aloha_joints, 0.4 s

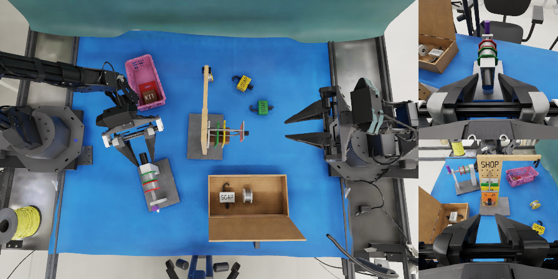R joints 1 -56 62 3 17 -3, -3 -197 247, -1 90 -43, 100 1 0, 25. L joints 26 8 47 -73 73 145, -64 156 113, -89 -30 -35, -32 95 0, 35. Camera -132 -15 771, 19 0 -98, 2 -100 1
[0.456, 0.142, 0.827, -1.274, 1.268, 2.535, 0.53, 0.022, -0.983, 1.089, 0.057, 0.302, -0.053, 0.39]

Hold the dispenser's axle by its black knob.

[0.457, 0.131, 0.834, -1.280, 1.256, 2.532, 0.53, 0.022, -0.983, 1.089, 0.057, 0.302, -0.053, 0.37]
